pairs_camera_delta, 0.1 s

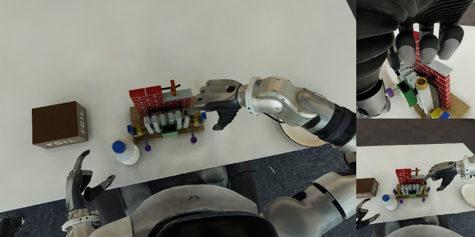R 62 7 521, -15 60 79, 88 44 -17, 45, tips -9 -63 139, -10 -122 138, 3 -76 82, 19 -75 79, 34 -83 75. L -197 124 587, 55 -44 71, -69 -72 9, 76, tips -17 53 136, -18 145 128, 1 81 78, 15 83 79, 31 83 74. Camera 718, 0 -28 -96

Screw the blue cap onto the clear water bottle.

R: position x=+32 y=-6 z=-2 rotation rx=-1.7 ry=-2.1 rz=+1.3 grip=+5 thumb thumb_x=+0 thumb_y=+0 thumb_z=+0 index index_x=+0 index_y=+1 index_z=+0 | L: position x=-37 y=-5 z=-15 rotation rx=+0.0 ry=+0.0 rz=+3.8 grip=+4 thumb thumb_x=+0 thumb_y=+0 thumb_z=+0 index index_x=+0 index_y=+0 index_z=+0
